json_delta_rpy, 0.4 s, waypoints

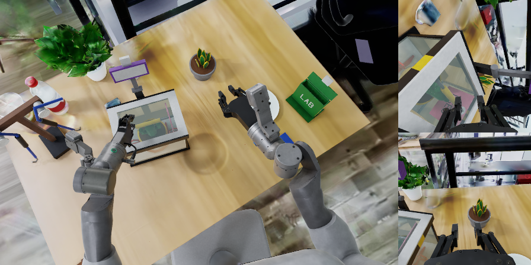R 514 -56 295, 90 34 -26, 35 -94 1, 26. L 502 224 227, 75 -24 -62, 58 -19 79, 26. Camera 177 83 1025, 31 -6 -95, -18 -98 0

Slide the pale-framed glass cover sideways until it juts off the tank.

{"right": {"rotation": {"roll": -0.3, "pitch": 0.1, "yaw": -0.6}}, "left": {"position": {"x": 0.0, "y": 0.0, "z": -22.0}, "rotation": {"roll": 0.0, "pitch": -0.2, "yaw": -0.1}}}
